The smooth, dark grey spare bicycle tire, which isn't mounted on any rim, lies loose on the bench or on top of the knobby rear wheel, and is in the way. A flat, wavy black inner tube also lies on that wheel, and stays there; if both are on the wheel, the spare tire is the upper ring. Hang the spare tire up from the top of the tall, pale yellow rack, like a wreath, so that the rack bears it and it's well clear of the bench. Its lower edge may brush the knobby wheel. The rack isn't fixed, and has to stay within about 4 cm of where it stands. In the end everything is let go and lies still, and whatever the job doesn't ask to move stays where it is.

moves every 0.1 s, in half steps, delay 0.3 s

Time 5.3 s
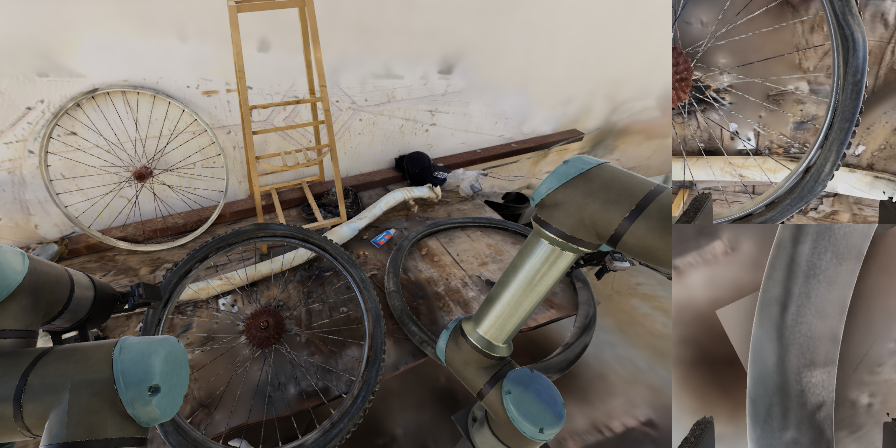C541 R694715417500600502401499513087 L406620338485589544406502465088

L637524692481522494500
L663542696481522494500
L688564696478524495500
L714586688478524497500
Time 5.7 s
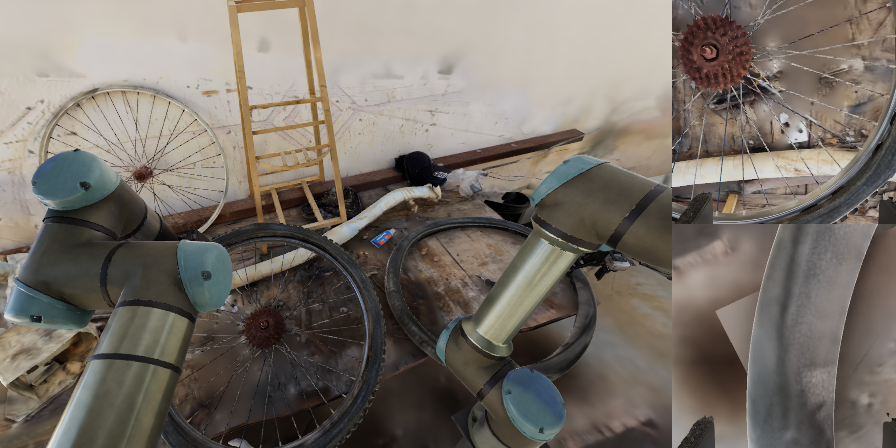C541 R694715417500600502401499513087 L422620364492592537403502475088

L734608673477524499500
L746626650479524499500
L750640622479524499500
L747652594480522502500
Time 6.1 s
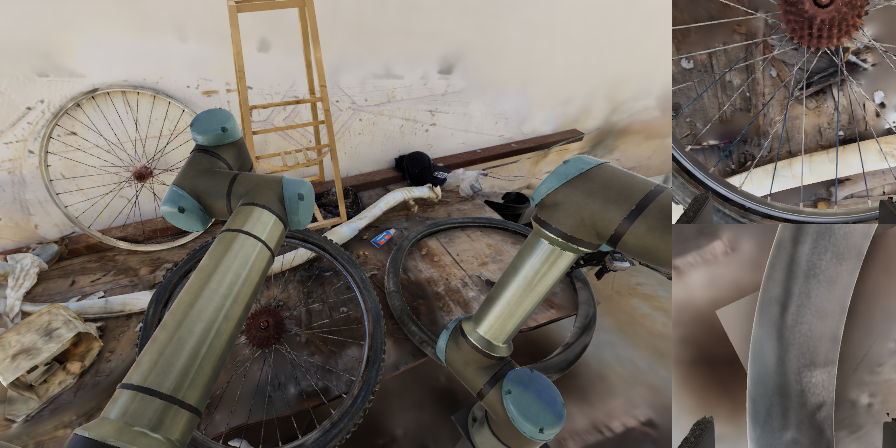C541 R694715417500600502401499513087 L462635404500597524400502491088

L734654568480520504500
L713650543484518505500
L686638523486516504500
L651618507489512503500
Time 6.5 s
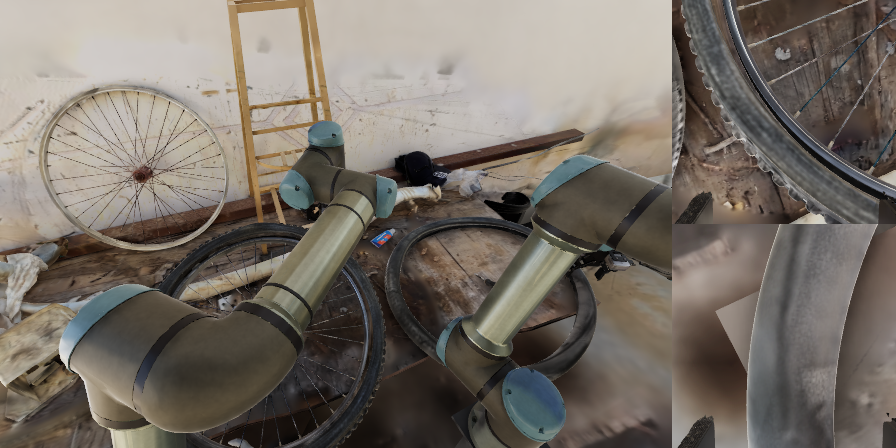C541 R694715417500600502401499513087 L502658421502599512400501503088

L613590501491508501500
L568558497495504503500
L530526497
L508508501
